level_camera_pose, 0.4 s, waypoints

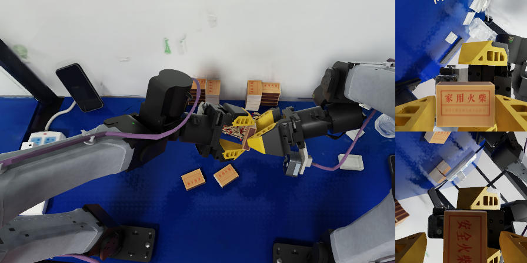R 82 464 226, -96 27 -7, -13 -66 -74, 64. L 63 462 228, 92 39 4, 28 -72 63, 49. Camera 619, -6 89 46, 100 7 0
R521616307404527493487434426064 L516616307592539504528428563049

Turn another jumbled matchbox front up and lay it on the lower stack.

R523616305406533494490454412064 L494620305578559522548422541042
